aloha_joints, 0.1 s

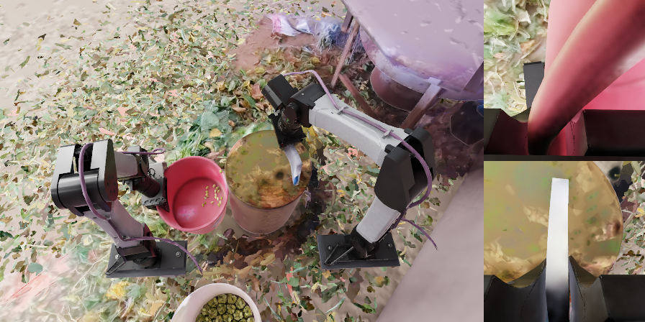R joints 37 100 85 -59 8 22, 289 -105 420, 30 5 -95, 23 -97 2, 18. L joints 8 99 31 -24 14 6, 169 295 225, 0 -25 -97, 4 -97 25, 13. Camera -139 38 1141, 47 -1 -88, -4 -100 0
[0.141, 1.735, 0.541, -0.414, 0.249, 0.109, 0.15, 0.645, 1.752, 1.488, -1.031, 0.143, 0.389, 0.20]

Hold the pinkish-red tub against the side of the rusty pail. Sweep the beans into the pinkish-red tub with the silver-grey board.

[0.141, 1.735, 0.541, -0.414, 0.249, 0.109, 0.00, 0.619, 1.710, 1.465, -1.006, 0.116, 0.351, 0.00]
